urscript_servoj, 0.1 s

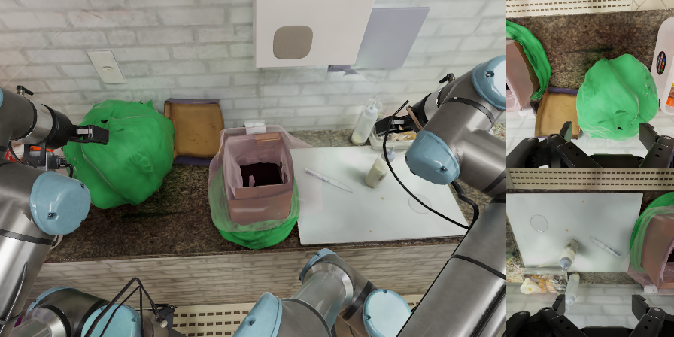R joints 45 -127 110 -95 -71 -42, 374 -371 432, 48 -1 -88, -1 100 -2, 88. L joints 71 -127 111 -103 -81 -15, 373 365 444, 50 -1 -87, 3 100 1, 88. Camera -91 -1 981, 56 -2 -83, -5 -100 0
servoj([0.7811, -2.2098, 1.9255, -1.6608, -1.2343, -0.7331]) # right
rq_move(0) # right
servoj([1.2456, -2.2132, 1.9379, -1.7932, -1.4173, -0.2539]) # left
rq_move(0) # left

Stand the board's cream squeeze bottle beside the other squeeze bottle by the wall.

servoj([0.7624, -2.1667, 1.9390, -1.6785, -1.2120, -0.8127]) # right
